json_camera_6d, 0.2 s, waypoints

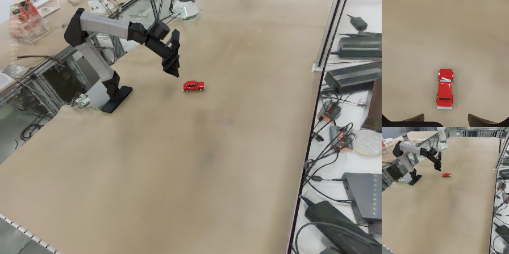R -67 -272 1105, 76 43 48, 0 75 -67, 74. Camera 749, -15 -66 -74
{"arm": {"position": [-0.067, -0.272, 1.105], "rotation": [0.646, -0.507, -0.570, -0.003, 0.746, -0.666], "gripper": 0.074}}

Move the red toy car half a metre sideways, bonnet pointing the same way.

{"arm": {"position": [-0.070, -0.262, 1.117], "rotation": [0.679, -0.484, -0.552, -0.010, 0.746, -0.666], "gripper": 0.074}}
